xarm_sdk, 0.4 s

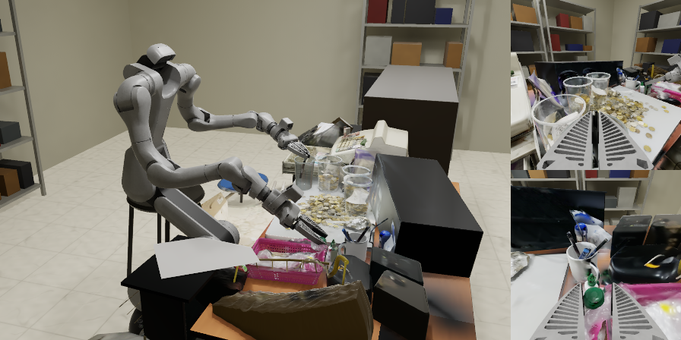R 732 -220 56, 82 5 -57, 6 -100 0, 49. L 529 342 161, 80 -52 -28, -54 -84 1, 8. Camera 1020 -1665 840, -33 88 -34, 94 35 0
right.set_servo_cartesian([732.1, -220.1, 55.7, -179.6, -55.4, 3.3])
right.set_gripper_position(349)
left.set_servo_cartesian([528.9, 342.4, 160.7, 178.8, -73.6, -31.7])
left.set_gripper_position(59)

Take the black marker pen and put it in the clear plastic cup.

right.set_servo_cartesian([731.3, -215.5, 54.6, -179.5, -55.4, 3.8])
right.set_gripper_position(352)
left.set_servo_cartesian([530.8, 343.1, 143.9, 179.1, -74.0, -32.0])
left.set_gripper_position(0)
